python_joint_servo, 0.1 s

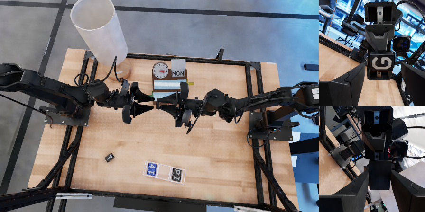R joints 2 95 48 48 3 -60, -5 37 270, 2 100 0, 50 -1 87, 25. L joints 0 68 25 43 0 -30, -7 75 269, -1 -100 0, -87 1 49, 45. Camera -241 29 905, 34 2 -94, 7 -100 0
right.servo_j([0.029, 1.660, 0.836, 0.833, 0.045, -1.041])
right.gripper.move(0.025)
left.servo_j([0.000, 1.184, 0.441, 0.756, -0.004, -0.517])
left.gripper.move(0.045)

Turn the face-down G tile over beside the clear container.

right.gripper.move(0.000)
left.servo_j([0.000, 1.197, 0.446, 0.763, -0.005, -0.517])
